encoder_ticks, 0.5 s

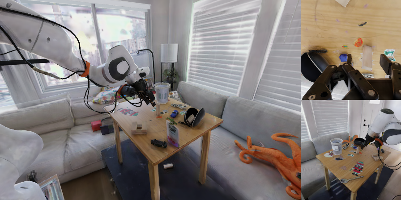R joints -42 -11 47 -130 -13 145 24, 594 25 98, 41 -22 -88, 16 97 -16, 59. Camera 124 -454 402, 64 66 -39, 71 -71 -2
1573,1918,2580,571,1904,3696,2317,59

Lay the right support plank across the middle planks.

1470,1869,2684,502,1791,3869,2588,58
